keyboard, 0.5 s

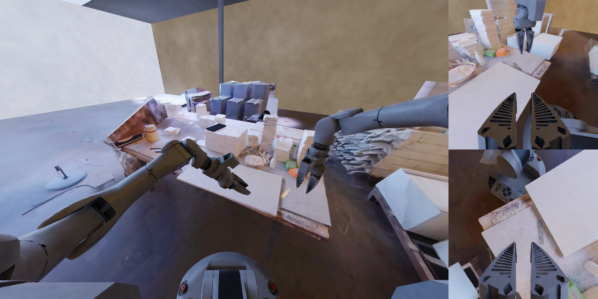R 404 523 505, 0 100 0, -57 0 82, 40. L 106 493 471, 72 68 10, 14 0 -99, 38. Base. Camera 610, 0 51 86, 100 0 0

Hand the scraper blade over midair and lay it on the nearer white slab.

B 23 -10 2.5
